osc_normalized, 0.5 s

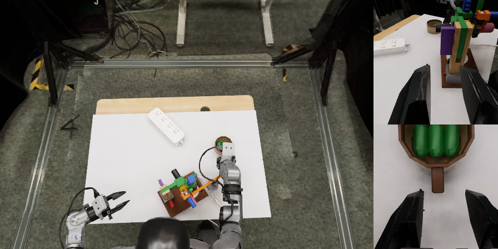R 362 -209 75, 48 -7 -88, -13 -99 1, 42. L 193 184 218, 47 -85 -25, -88 -48 0, 28. Camera 65 -42 1196, 38 0 -92, -3 -100 -1

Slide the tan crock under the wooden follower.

[0.001, -0.003, 0.004, 0.009, -0.009, -0.002, -0.03, 0.000, 0.000, 0.000, 0.000, 0.000, 0.000, 0.29]
